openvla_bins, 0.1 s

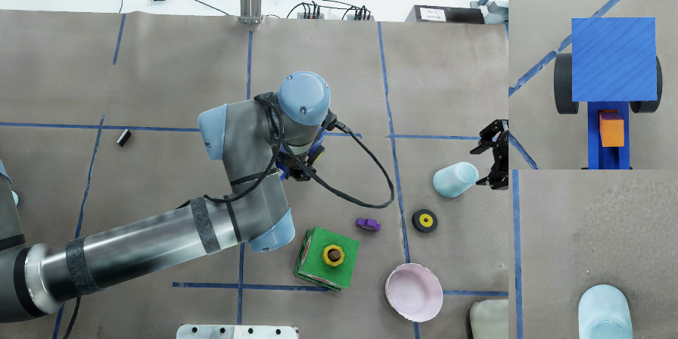R 506 -5 743, -2 34 94, -4 94 -34, 70. L 67 -1 763, -2 34 94, 75 63 -21, 33. Camera 807, 1 -35 -94

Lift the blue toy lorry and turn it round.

128 128 128 128 128 128 202 128 128 127 128 127 124 0
